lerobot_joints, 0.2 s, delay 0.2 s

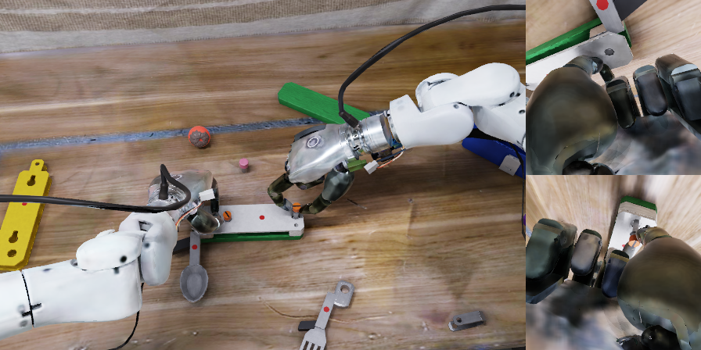R joints 16 -44 -73 -60 -29 62 9, 516 -88 63, -20 24 -95, -48 -87 -12, 9, tips -5 -150 240, -7 -167 241, 5 -144 145, 30 -140 147, 46 -147 132. L joints -11 51 95 -117 -9 51 10, 546 40 37, 5 -26 -96, 99 14 1, 0, tips -39 160 225, -40 168 225, -22 150 141, 1 149 140, 15 160 128. Camera 29 42 881, 57 -9 -82, -15 -99 0
{"right_j1.pos": 16.1, "right_j2.pos": -44.3, "right_j3.pos": -73.4, "right_j4.pos": -60.2, "right_j5.pos": -29.0, "right_j6.pos": 61.8, "right_j7.pos": 8.5, "right_grip.pos": 10, "right_thumb_x.pos": -5.3, "right_thumb_y.pos": -150.1, "right_thumb_z.pos": 239.8, "right_index_x.pos": -6.9, "right_index_y.pos": -167.0, "right_index_z.pos": 240.8, "right_middle_x.pos": 4.7, "right_middle_y.pos": -144.0, "right_middle_z.pos": 145.3, "right_ring_x.pos": 29.8, "right_ring_y.pos": -139.6, "right_ring_z.pos": 146.7, "right_little_x.pos": 46.4, "right_little_y.pos": -147.1, "right_little_z.pos": 132.5, "left_j1.pos": -10.6, "left_j2.pos": 51.0, "left_j3.pos": 95.3, "left_j4.pos": -116.9, "left_j5.pos": -8.9, "left_j6.pos": 50.9, "left_j7.pos": 10.5, "left_grip.pos": 0, "left_thumb_x.pos": -38.8, "left_thumb_y.pos": 159.8, "left_thumb_z.pos": 225.3, "left_index_x.pos": -39.5, "left_index_y.pos": 167.7, "left_index_z.pos": 225.0, "left_middle_x.pos": -21.8, "left_middle_y.pos": 149.8, "left_middle_z.pos": 141.5, "left_ring_x.pos": 0.9, "left_ring_y.pos": 149.0, "left_ring_z.pos": 140.3, "left_little_x.pos": 15.2, "left_little_y.pos": 159.9, "left_little_z.pos": 128.1}

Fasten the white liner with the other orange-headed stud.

{"right_j1.pos": 15.8, "right_j2.pos": -43.7, "right_j3.pos": -73.7, "right_j4.pos": -59.0, "right_j5.pos": -30.4, "right_j6.pos": 61.8, "right_j7.pos": 7.1, "right_grip.pos": 0, "right_thumb_x.pos": -5.5, "right_thumb_y.pos": -149.6, "right_thumb_z.pos": 240.1, "right_index_x.pos": -6.9, "right_index_y.pos": -167.0, "right_index_z.pos": 240.9, "right_middle_x.pos": 4.7, "right_middle_y.pos": -144.0, "right_middle_z.pos": 145.3, "right_ring_x.pos": 29.8, "right_ring_y.pos": -139.6, "right_ring_z.pos": 146.7, "right_little_x.pos": 46.3, "right_little_y.pos": -147.3, "right_little_z.pos": 132.4, "left_j1.pos": -10.6, "left_j2.pos": 51.0, "left_j3.pos": 95.3, "left_j4.pos": -116.8, "left_j5.pos": -9.0, "left_j6.pos": 50.9, "left_j7.pos": 10.2, "left_grip.pos": 0, "left_thumb_x.pos": -39.2, "left_thumb_y.pos": 159.1, "left_thumb_z.pos": 225.8, "left_index_x.pos": -39.5, "left_index_y.pos": 167.4, "left_index_z.pos": 224.8, "left_middle_x.pos": -21.8, "left_middle_y.pos": 149.8, "left_middle_z.pos": 141.5, "left_ring_x.pos": 0.9, "left_ring_y.pos": 149.0, "left_ring_z.pos": 140.3, "left_little_x.pos": 15.2, "left_little_y.pos": 159.9, "left_little_z.pos": 128.1}
